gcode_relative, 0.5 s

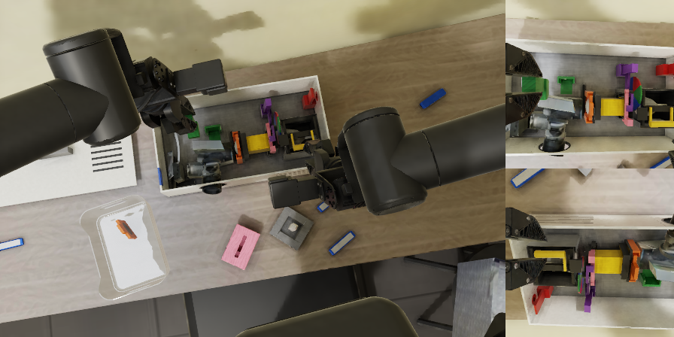R 359 -109 131, 40 11 -91, 91 1 41, 22. L 453 120 171, 1 -21 -98, -100 -2 0, 20. Camera 202 34 990, 16 -3 -99, -16 -99 0

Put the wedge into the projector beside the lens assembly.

T1 G91 G1 X0.0 Y0.0 Z0.0 A0.0 B0.0 C0.0 S20.6
T2 G91 G1 X5.5 Y-0.3 Z-9.3 A0.4 B-0.2 C-1.0 S0.0
